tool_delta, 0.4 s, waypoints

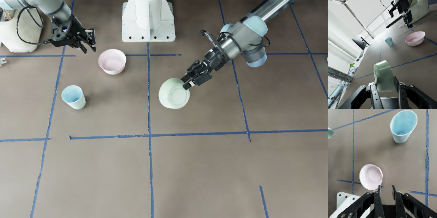R -276 708 591, 27 96 1, -96 27 -4, 37. L 109 669 412, -74 50 -45, -11 56 82, 51. Camera 804, 4 91 42, 100 -5 0

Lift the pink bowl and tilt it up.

R499503502499500500501 L470521518494486580460
